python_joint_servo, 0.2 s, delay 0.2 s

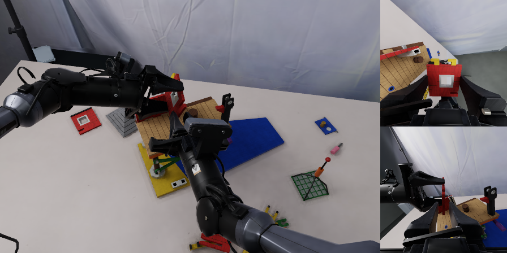R joints 53 99 -50 37 -45 -3, 361 26 261, 89 46 -7, 40 -83 -38, 24. L joints -9 101 -72 -80 51 22, 410 59 272, 41 -83 -37, -1 -41 91, 71. Camera -16 -55 734, 60 10 -79, 16 -99 0
right.servo_j([0.931, 1.725, -0.871, 0.647, -0.779, -0.055])
right.gripper.move(0.024)
left.servo_j([-0.154, 1.759, -1.255, -1.397, 0.893, 0.377])
left.gripper.move(0.071)

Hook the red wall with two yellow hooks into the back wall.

right.servo_j([0.912, 1.774, -0.928, 0.624, -0.772, -0.047])
right.gripper.move(0.025)
left.gripper.move(0.030)
